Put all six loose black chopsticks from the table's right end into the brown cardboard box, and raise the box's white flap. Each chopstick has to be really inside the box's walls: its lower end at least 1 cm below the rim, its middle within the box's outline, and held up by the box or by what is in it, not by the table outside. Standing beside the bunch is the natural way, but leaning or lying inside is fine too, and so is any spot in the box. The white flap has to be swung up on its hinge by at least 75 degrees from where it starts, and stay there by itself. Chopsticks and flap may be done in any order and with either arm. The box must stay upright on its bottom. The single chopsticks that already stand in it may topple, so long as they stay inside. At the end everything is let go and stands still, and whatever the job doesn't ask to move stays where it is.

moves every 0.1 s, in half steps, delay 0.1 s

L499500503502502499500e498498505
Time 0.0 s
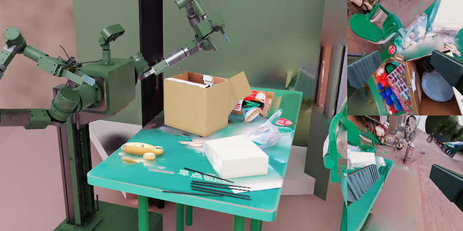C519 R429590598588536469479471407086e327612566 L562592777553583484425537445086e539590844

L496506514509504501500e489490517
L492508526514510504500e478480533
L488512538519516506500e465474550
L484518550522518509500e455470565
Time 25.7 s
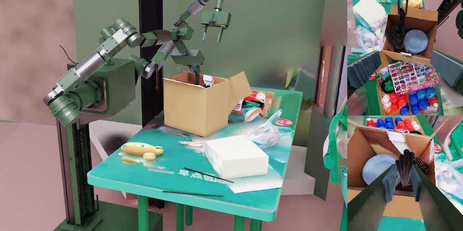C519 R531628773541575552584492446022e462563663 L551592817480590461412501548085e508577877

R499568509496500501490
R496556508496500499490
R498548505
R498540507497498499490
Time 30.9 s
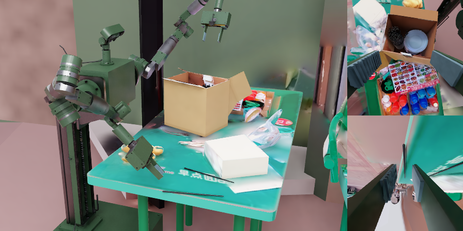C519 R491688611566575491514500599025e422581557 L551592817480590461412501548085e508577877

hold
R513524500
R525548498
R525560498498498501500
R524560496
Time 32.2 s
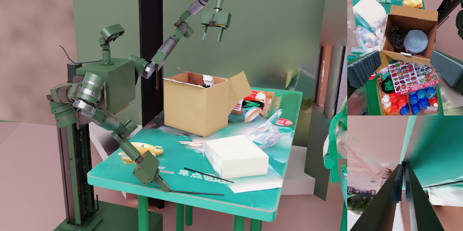C519 R497704611566575492512500599005e435594556 L551592817480590461412501548085e508577877

hold
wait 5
R500464500
R500428500
R503390501
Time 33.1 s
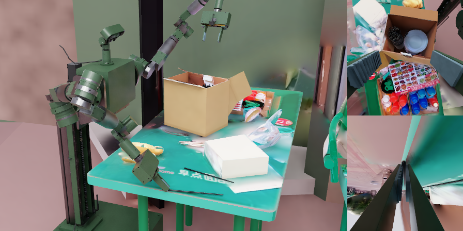C519 R497700610565575491513500599005e432589557 L551592817480590461412501548085e508577877

R504368505502502499496
R505362526509508501496e416366561
R505366545516514503496e424378573
R508376571524522507496
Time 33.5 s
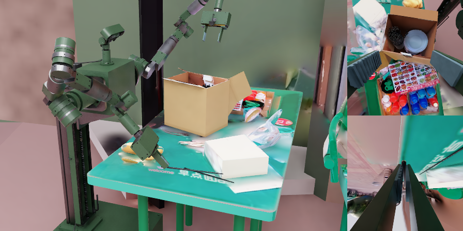C519 R496675614563577492517496598005e417567565 L551592817480590461412501548085e508577877

R508390588529528511497
R504404602534528513497
R504410609536532513497
R505414611537532515497
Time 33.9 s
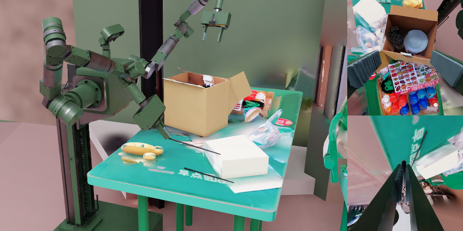C519 R497653633555583498538476589005e411553577 L551592817480590461412501548085e508577877

R505414611535530515497
R504416609537532515497
R503416611537532515497
R503416611537532515497
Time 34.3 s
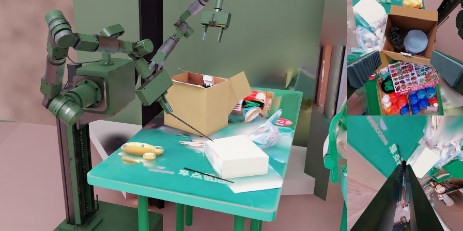C519 R498635656546588509562460568005e415547587 L551592817480590461412501548085e508577877

R503414611537532515497
R505416611536532517497
R505416611535532515497
R503416611537530515497
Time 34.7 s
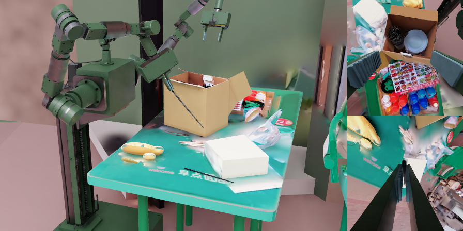C519 R500617679540589523580454538005e420543597 L551592817480590461412501548085e508577877

R503414611537530515497
R505414611537532515497
R503416611537532515497
R505418611535532515497
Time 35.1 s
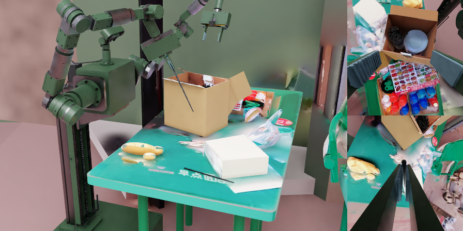C519 R500599702538585538591458504005e423539609 L551592817480590461412501548085e508577877

R505418613535530515497e532498555
R514424614534528513497e544504554
R523432613532528512497
R533448613527526512497
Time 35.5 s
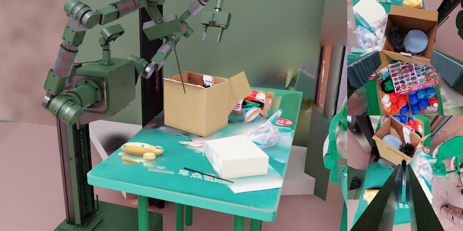C519 R503581725539577550592471472005e429538622 L551592817480590461412501548085e508577877

R542460614525522510497e554516583
R552472613522518507497e568528584
R559484609518514509497
R561496602513510506497
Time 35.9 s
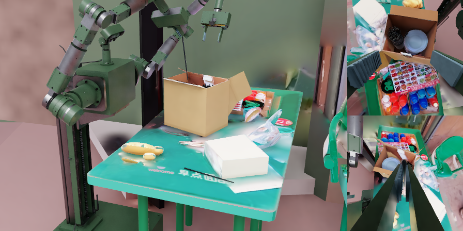C519 R513572749544570557587483454005e438541640 L551592817480590461412501548085e508577877

R563504595510508505497
R554508574508508504497e548548583
R543510561505506502497e542546570
R520510533
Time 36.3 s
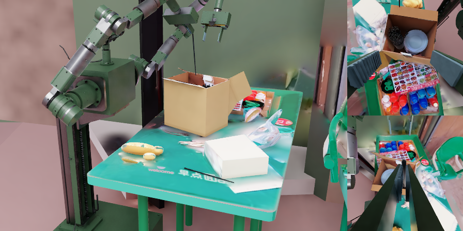C519 R525572766545567559584489447005e447549658 L551592817480590461412501548085e508577877

R506504511
hold
hold
hold
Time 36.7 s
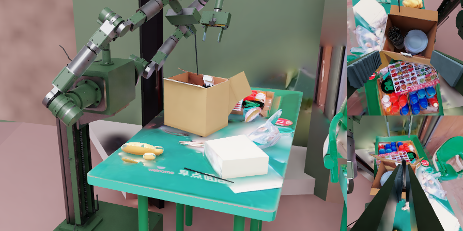C519 R527573769545567559584490447005e450552662 L551592817480590461412501548085e508577877

hold
R501534504499500503497
R505570507
R506596506497500503497
R507608508495500504497
R509612507496502506497
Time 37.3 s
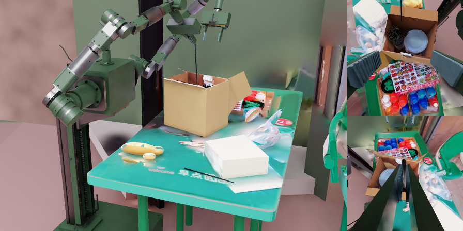C519 R527588771544569558584491447005e453554660 L551592817480590461412501548085e508577877

R507614508496502506497
R506616511493500505497
R506616511493500505497
R506616511496500506497e537540508
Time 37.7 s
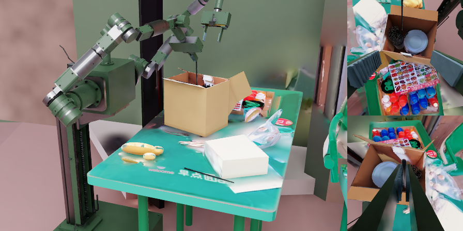C519 R529611772542572555584492446005e458559660 L551592817480590461412501548085e508577877

R506616511496500506497e539544510
R505598509
R503578508497500503497
R503562503
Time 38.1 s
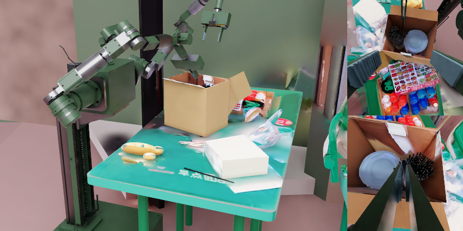C519 R530633774540575552584493446005e464566663 L551592817480590461412501548085e508577877

R503554503
R501544504
R499538503498500501497
R501520502498500501514
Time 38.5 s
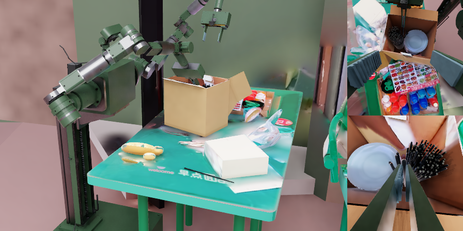C519 R532643774540576551584493446005e468570664 L551592817480590461412501548085e508577877

R500506500500500500508
hold
hold
hold
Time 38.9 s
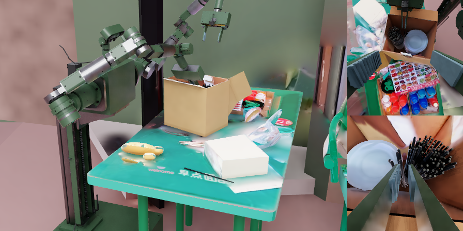C519 R531645775539576551584493446013e470573663 L551592817480590461412501548085e508577877

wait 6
R494472494
R488446485
R485418476
R481402469498498501500
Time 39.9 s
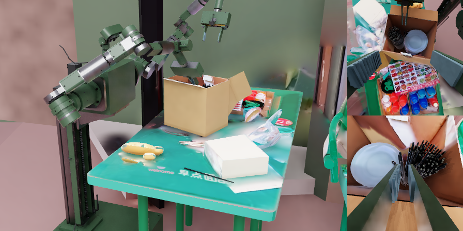C519 R529639773539576551584493446013e468570660 L551592817480590461412501548085e508577877

R479424440484488497500
R478454412470478493500
R483498402464472494500e500490451
R486530405462468494500e509502459
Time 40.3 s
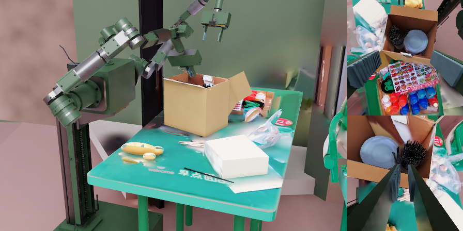C519 R525626759536582544589483458013e464563652 L551592817480590461412501548085e508577877

R488544407461468492500
R490546406459468493500
R490548404459468493500
R488548405459468493500
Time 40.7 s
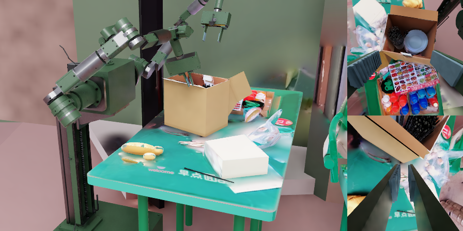C519 R522634739532591526595470489013e464562646 L551592817480590461412501548085e508577877

R490546406459468493504
R490544406459468493500
R490546404459468493500
R490546404459468491500
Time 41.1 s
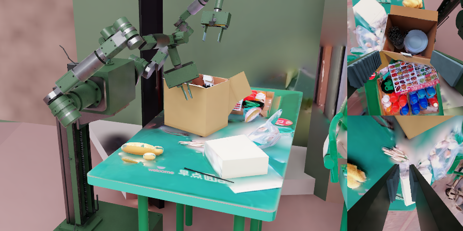C519 R520645719532594506592467522016e464560641 L551592817480590461412501548085e508577877

R490544406459468491500
R490544406459466493500e493494481
R490544404459468493500e495494480
R490546404461468492500
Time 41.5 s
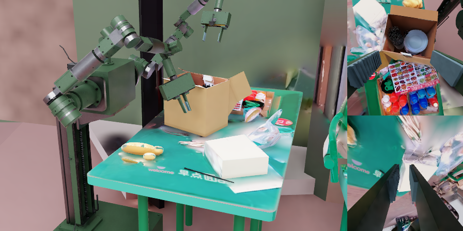C519 R517655699539591486581473553016e461558638 L551592817480590461412501548085e508577877

R490554404461468492505
R492562403461468492505
R490570410466472493500
R491576419470476493500
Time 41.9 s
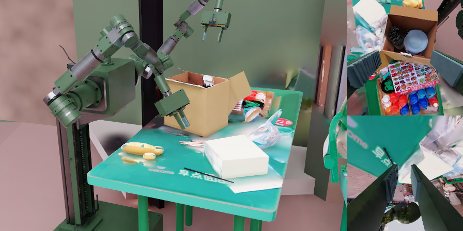C519 R516667679549582471565487575021e461558636 L551592817480590461412501548085e508577877

R493578432478482497500
R493578443483486500500e539542503
R494566458489490498500e540546494
R493554468491494499500
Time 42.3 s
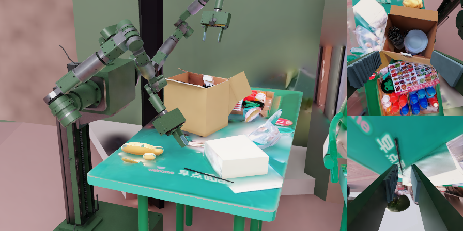C519 R515682665556575466554497584021e465562638 L551592817480590461412501548085e508577877

R497528484
R499508496e506508494
Re503504490
hold
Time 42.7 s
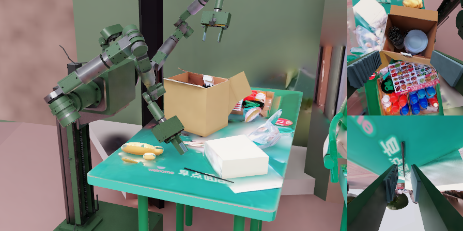C519 R514687662557574464553500585021e469567639 L551592817480590461412501548085e508577877

hold
hold
R508524493
R516548486
R517560483501498502500e541558477
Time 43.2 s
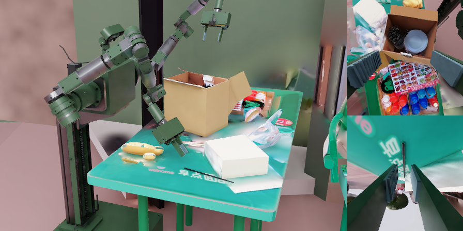C519 R515690661557574464553500585021e471569638 L551592817480590461412501548085e508577877

R516562486e543566470
R508550493
R501536497
R499524498e519538483
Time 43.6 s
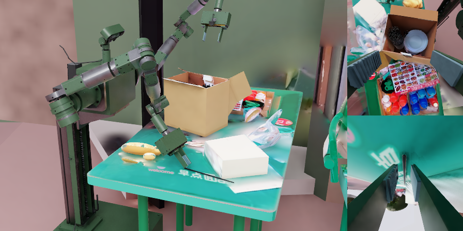C519 R518701658557575465552500585021e478580634 L551592817480590461412501548085e508577877

R498518501e519538474
R498510501500500500479
R500504500500500500479
R500500500500500500494
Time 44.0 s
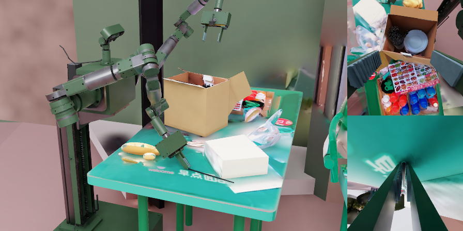C519 R518704659557575466552500586006e480585632 L551592817480590461412501548085e508577877

hold
hold
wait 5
R500464500
R500428500
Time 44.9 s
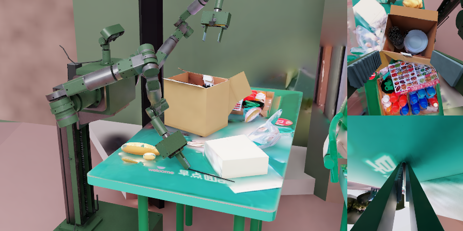C519 R518703659557575466552500586005e479583632 L551592817480590461412501548085e508577877

R503392501
R501374502504502499497
R499366515513508500497e432420452
R495366529518514502497
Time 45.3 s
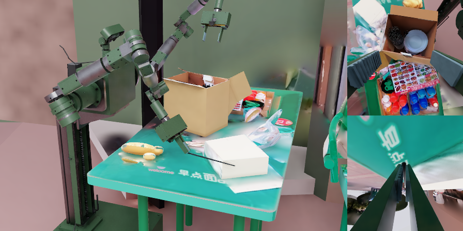C519 R517682660556576467552499585005e470569625 L551592817480590461412501548085e508577877

R492372549529522503497
R488378563535526505497
R485386573541528507497
R485394577545530508497
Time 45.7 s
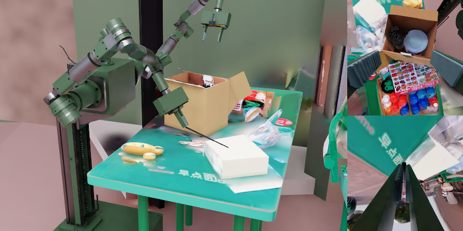C519 R515656671548584476566484574005e459559618 L551592817480590461412501548085e508577877

R483396580547532507497
R483398580545532508497e473478497
R483398580546530509497e476478504
R483396580545530508497
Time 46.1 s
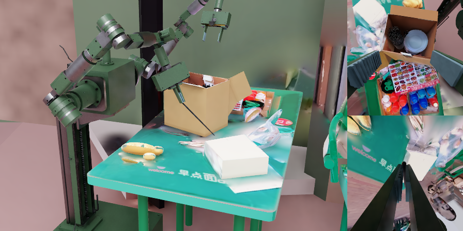C519 R511634688539592495582468548005e454555615 L551592817480590461412501548085e508577877

R483396580545532508497
R482396582545532508497
R484398582545530508497
R483398580545530508497
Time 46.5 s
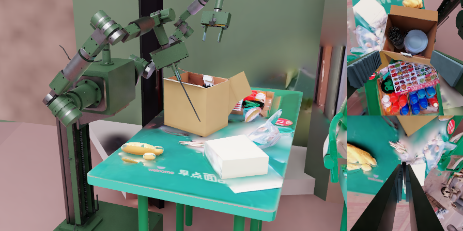C519 R508612705535592518592462514005e450551617 L551592817480590461412501548085e508577877

R483396580544530510497
R484396582543530508497
R493402589543530508497
R501408595542528506497
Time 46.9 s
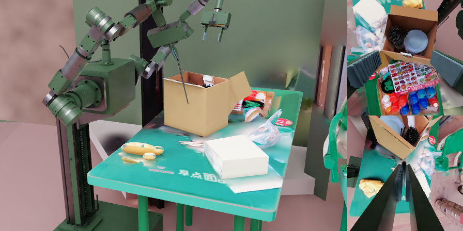C519 R505591722536585539593469480005e447548621 L551592817480590461412501548085e508577877

R517424602538526506497
R529436606534522507497
R544458608527518505497
R556472605522516503497e514508595
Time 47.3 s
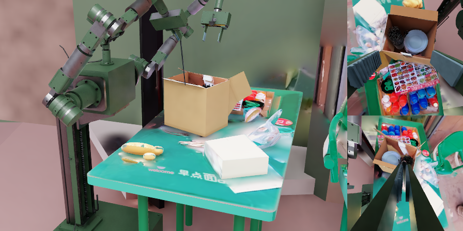C519 R510575743541574554588483456005e447547633 L551592817480590461412501548085e508577877

R560490598516510503497e520518599
R561500591511508502497
R552506575507506502497
R540508560505504502497
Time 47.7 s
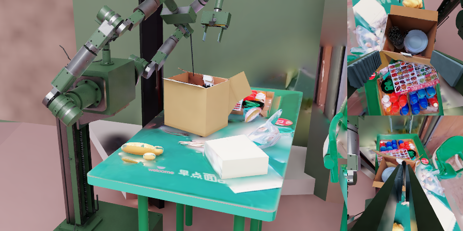C519 R522571763545568559585489448005e451550652 L551592817480590461412501548085e508577877

R521506531
R505504509
hold
hold
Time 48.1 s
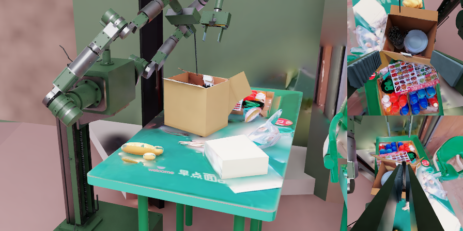C519 R526573769545567559584491446005e453554661 L551592817480590461412501548085e508577877

hold
R501534504
R505570507496500501497
R508596506495500504497
R509608507496500506497
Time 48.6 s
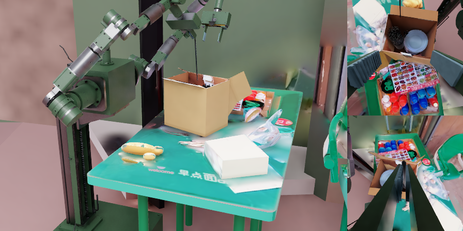C519 R527582769544568558584491447005e455555659 L551592817480590461412501548085e508577877

R509614507496500506497
R510614509495500504497
R510616509495500504497
R510614509495502504497
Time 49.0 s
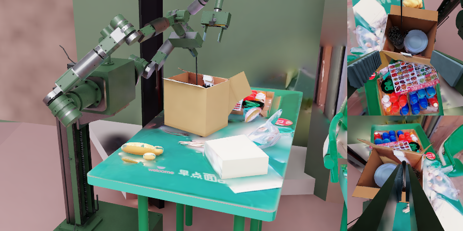C519 R529605771542571556584492447005e461560657 L551592817480590461412501548085e508577877

R508616510496502506497
R508616510496500506497
R507596508
R503578508496500501497
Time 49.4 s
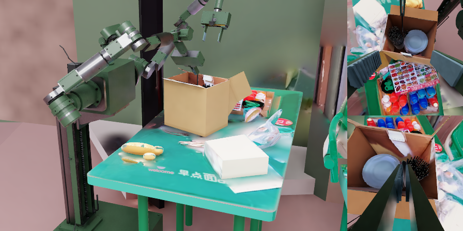C519 R531629773540575553584493446005e466567660 L551592817480590461412501548085e508577877

R500562506
R499554504496500501497e518528509
R501544504e518528504
R499538504
